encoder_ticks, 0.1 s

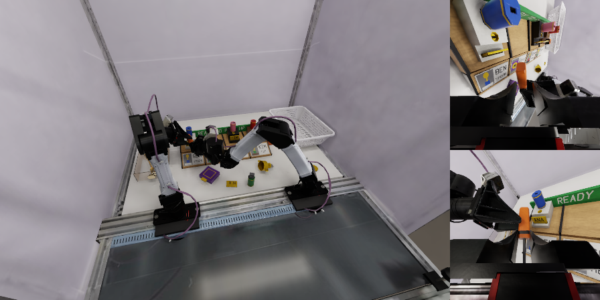R joints 69 127 73 53 45 30, 304 200 139, 91 41 -1, 36 -79 -50, 26. L joints 12 96 65 -40 60 -7, 331 226 155, 35 -80 -48, -6 -53 85, 39. Camera -432 176 756, 72 -14 -68, -19 -98 0
2837,3497,2884,2655,2560,2394,26,2186,3136,2789,1592,2729,1969,39

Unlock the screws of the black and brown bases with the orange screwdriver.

2837,3494,2883,2654,2558,2392,0,2155,3134,2749,1701,2697,1886,38
